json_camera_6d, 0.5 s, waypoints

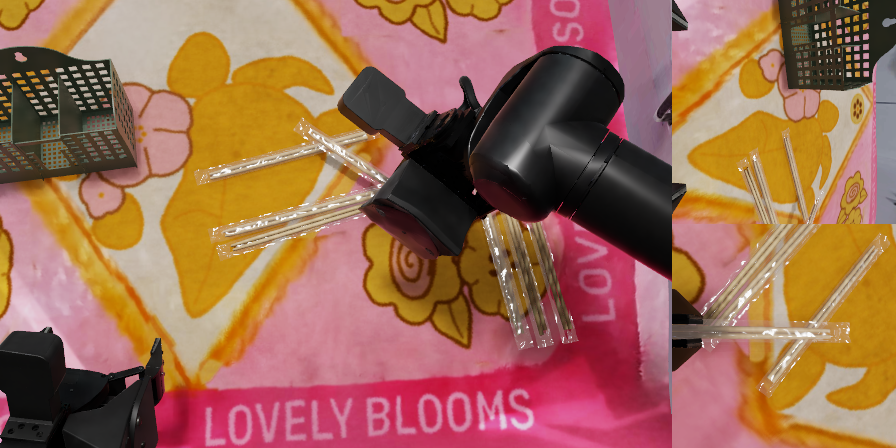R 73 -41 951, -26 8 96, 57 -79 22, 10. L -235 113 863, 10 -58 81, 99 9 -6, 105. Camera 952, 0 -29 -96
{"right": {"position": [0.073, -0.041, 0.951], "rotation": [-0.778, -0.607, -0.163, 0.571, -0.790, 0.223], "gripper": 0.010}, "left": {"position": [-0.235, 0.113, 0.863], "rotation": [0.040, -0.811, -0.584, 0.994, 0.093, -0.061], "gripper": 0.105}}

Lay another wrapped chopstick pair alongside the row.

{"right": {"position": [0.135, 0.021, 0.933], "rotation": [-0.362, -0.930, -0.056, 0.925, -0.366, 0.106], "gripper": 0.000}, "left": {"position": [-0.235, 0.113, 0.863], "rotation": [0.040, -0.811, -0.584, 0.994, 0.093, -0.061], "gripper": 0.105}}
